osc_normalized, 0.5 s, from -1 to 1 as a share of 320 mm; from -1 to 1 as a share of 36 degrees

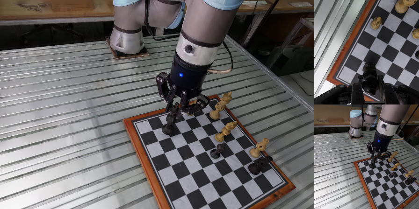R 483 -47 130, -1 0 -100, 87 50 -1, 29. Camera 722 -272 500, -55 39 -74, 42 89 16

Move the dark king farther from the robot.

[0.006, -0.001, 0.001, 0.000, 0.000, 0.000, 1.00]
